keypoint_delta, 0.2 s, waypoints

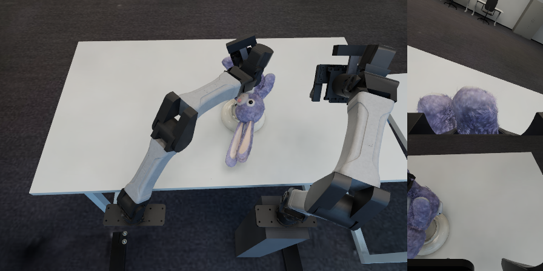R 377 577 484, 1 67 75, 100 0 -1, 74. L 175 649 699, 1 30 96, 92 -38 11, 42. Camera 846, 1 86 51, 100 -1 0

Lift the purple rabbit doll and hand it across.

R500500500500500500500501500 L474463494501507490583484503
